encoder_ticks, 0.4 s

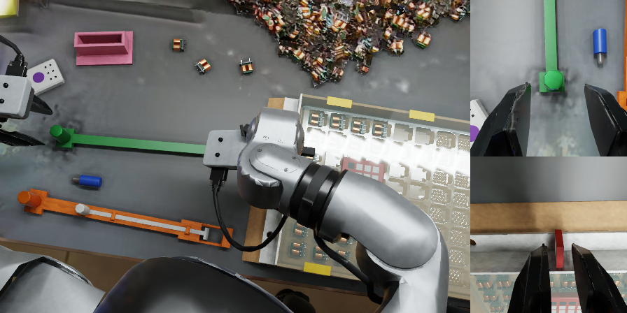R joints -90 -5 84 12 13 71 62, 246 31 43, 1 -8 -100, 95 30 -2, 19. L joints 16 88 -9 41 -46 -38 -78, 148 348 68, 19 -55 -81, -93 -36 3, 41. Camera 100 17 724, 20 11 -97, 47 -88 0
1021,1991,3008,2190,2198,2855,2757,19,2232,3046,1943,2510,1526,1615,1165,41

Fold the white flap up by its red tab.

1036,1995,3019,2196,2191,2849,2744,18,2253,3053,1944,2525,1510,1596,1176,42
